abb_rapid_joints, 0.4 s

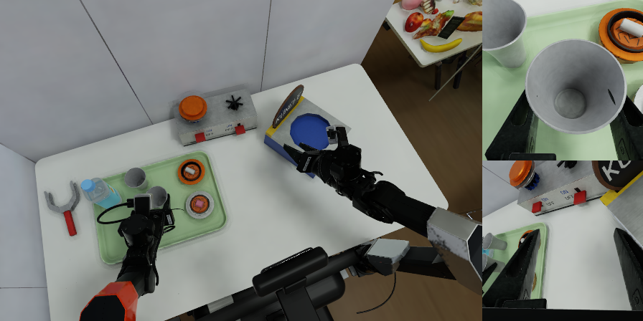R joints 28 80 -47 -10 -7 42, 329 -183 201, 86 30 -41, 1 -82 -57, 62. L joints -18 95 -26 -44 -2 -1, 362 212 73, 82 -28 -50, -31 -95 3, 49. Camera 91 58 903, 34 -13 -93, -35 -94 0
T_ROB_R: MoveAbsJ [27.5,79.6,-46.9,-9.8,-6.9,41.7], vmax, fine, tool0;
T_ROB_R: g_MoveTo 62.1;
T_ROB_L: MoveAbsJ [-17.6,95.2,-26.1,-43.7,-1.8,-0.9], vmax, fine, tool0;
T_ROB_L: g_MoveTo 48.9;

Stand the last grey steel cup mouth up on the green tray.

T_ROB_R: MoveAbsJ [15.4,74.1,-56.9,17.6,0.5,11.0], vmax, fine, tool0;
T_ROB_R: g_MoveTo 63.5;
T_ROB_L: MoveAbsJ [-17.4,99.6,-21.0,-53.0,-1.2,0.2], vmax, fine, tool0;
T_ROB_L: g_MoveTo 7.0;
